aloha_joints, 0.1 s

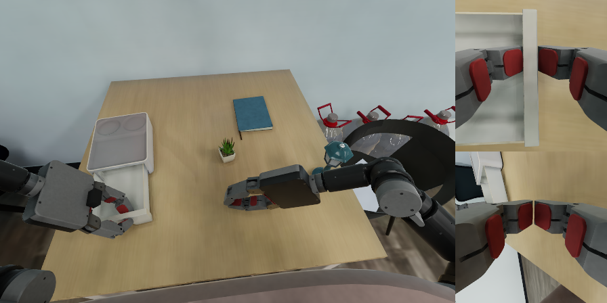R joints -89 78 -132 124 36 -67 -119, 370 -38 73, 20 79 -58, -15 -56 -82, 6. L joints -113 -95 100 -116 -31 128 49, 361 263 43, 4 -43 -90, -99 -10 1, 9. Torso joints 42. Base. Head -7 52. Camera 77 -9 697, 61 -7 -79, -12 -99 0
[-1.980, -1.663, 1.743, -2.021, -0.535, 2.238, 0.862, 0.09, -1.553, 1.355, -2.300, 2.165, 0.630, -1.168, -2.079, 0.05, 0.042, 0.000, 0.000, 0.000, -0.121, 0.899]

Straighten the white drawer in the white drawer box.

[-2.003, -1.655, 1.741, -1.967, -0.537, 2.207, 0.876, 0.08, -1.553, 1.355, -2.300, 2.165, 0.630, -1.168, -2.079, 0.05, 0.042, 0.000, 0.000, 0.000, -0.120, 0.898]
